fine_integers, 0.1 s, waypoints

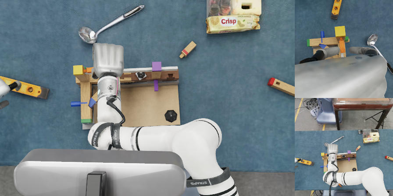R 463 114 243, 3 50 -86, 100 -3 2, 22, tips 4 99 115, -9 121 146, -17 78 93, -35 75 87, -51 83 81. L 374 367 213, -1 -28 -96, 74 -64 18, 41, tips 0 87 125, 19 123 151, 18 81 75, 34 84 74, 51 87 68. Camera 226 -42 1136, 15 0 -99, 0 -100 0
46269,11416,24308,-19616,-19073,-5511,2188,417,9931,11451,-947,12080,14611,-1730,7838,9292,-3456,7481,8738,-5130,8322,8141,37387,36660,21324,26272,11713,-1808,4136,-44,8657,12507,1903,12315,15132,1823,8052,7510,3379,8360,7352,5090,8653,6837

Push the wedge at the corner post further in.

46243,11046,23691,-19277,-19315,-6156,0,574,10182,10566,-923,10792,14087,-1735,7837,9309,-3454,7481,8732,-5127,8321,8132,37381,36670,21307,26260,11715,-1817,4286,-54,8689,12455,1907,12219,15112,1827,8044,7519,3376,8364,7344,5084,8659,6823
